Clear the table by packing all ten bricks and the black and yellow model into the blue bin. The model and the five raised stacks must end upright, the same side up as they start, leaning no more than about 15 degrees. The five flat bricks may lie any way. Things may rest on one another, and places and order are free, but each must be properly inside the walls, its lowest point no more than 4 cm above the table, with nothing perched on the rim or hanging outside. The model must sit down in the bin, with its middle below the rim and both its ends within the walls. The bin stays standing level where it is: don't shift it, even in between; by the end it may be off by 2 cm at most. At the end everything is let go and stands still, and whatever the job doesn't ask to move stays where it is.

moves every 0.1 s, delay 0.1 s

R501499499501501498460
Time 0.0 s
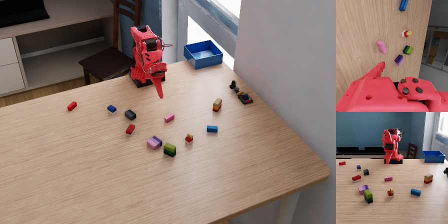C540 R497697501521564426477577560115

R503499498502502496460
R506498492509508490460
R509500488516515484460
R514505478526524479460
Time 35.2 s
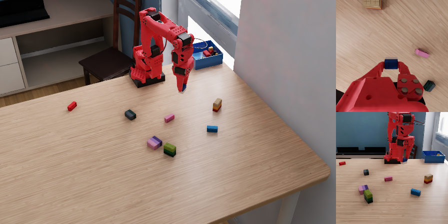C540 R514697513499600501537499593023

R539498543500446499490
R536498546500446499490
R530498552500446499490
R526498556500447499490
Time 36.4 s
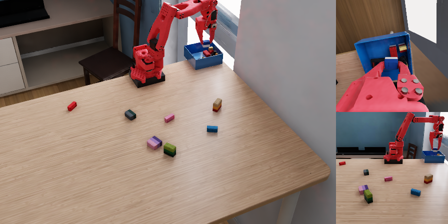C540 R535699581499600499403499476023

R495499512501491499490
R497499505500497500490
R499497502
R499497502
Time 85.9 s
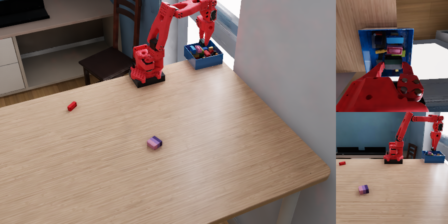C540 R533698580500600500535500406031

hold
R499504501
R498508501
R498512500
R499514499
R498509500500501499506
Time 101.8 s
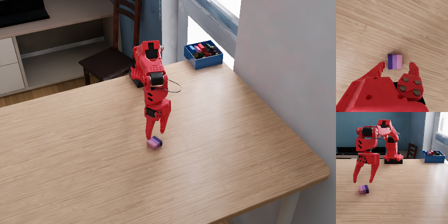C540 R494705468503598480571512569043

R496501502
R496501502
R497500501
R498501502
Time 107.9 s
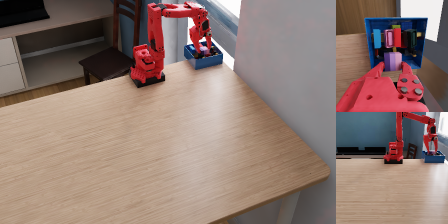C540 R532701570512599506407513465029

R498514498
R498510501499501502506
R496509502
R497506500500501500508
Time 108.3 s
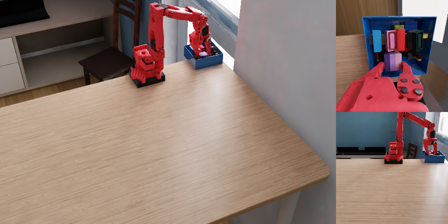C540 R532706570511599506407512465029

R497503499501500499500
R498501499500500499514
R498502499500500501506
hold
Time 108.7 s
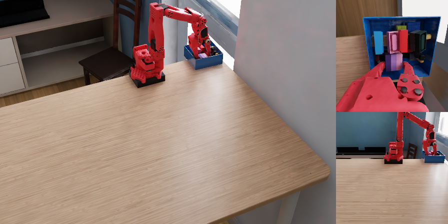C540 R531707570511599506407513466035

hold
hold
hold
hold
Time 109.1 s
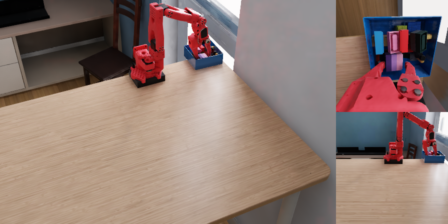C540 R531707569511599506407513466036

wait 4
R500495500
R500489500
R500475501
R500464501
R502461508499497502510
R502462513497494505510
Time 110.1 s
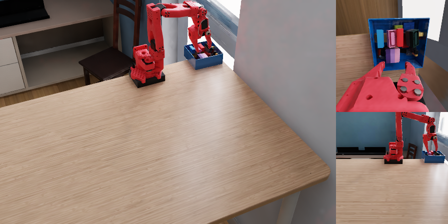C540 R531697570510599506407512465037

R503473519498492504507
R504483523499491502500
R503495521499492501500
R503503516500494499500
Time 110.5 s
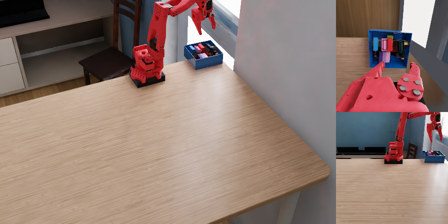C540 R533687578507600505411509455045

R500506506499497502500
R498504500497499503500
R499502500
hold
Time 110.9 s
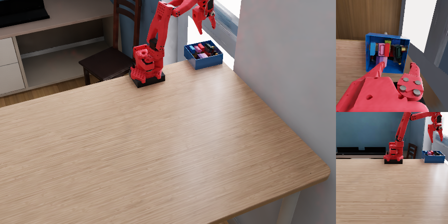C540 R534689581506600504412507452045

hold
R498500499
R498500499
hold
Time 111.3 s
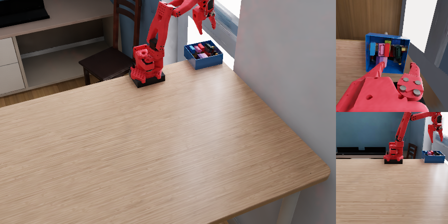C540 R533689581505600504412507452045

hold
hold
hold
hold
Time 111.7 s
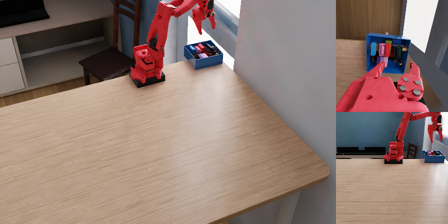C540 R533689581505600503412506452045

hold
hold
hold
hold
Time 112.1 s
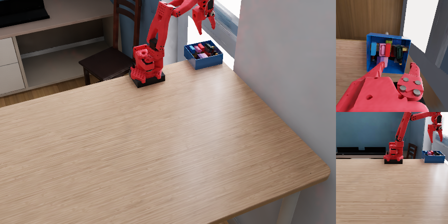C540 R533689581505600503412506452045

hold
hold
hold
hold
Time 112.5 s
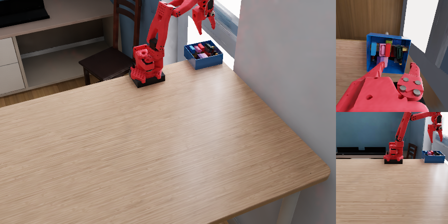C540 R533689581505600503412506452045

hold
hold
hold
hold
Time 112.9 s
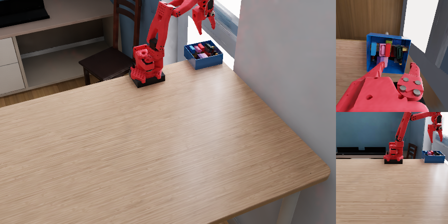C540 R533689581505600503412506452045

done
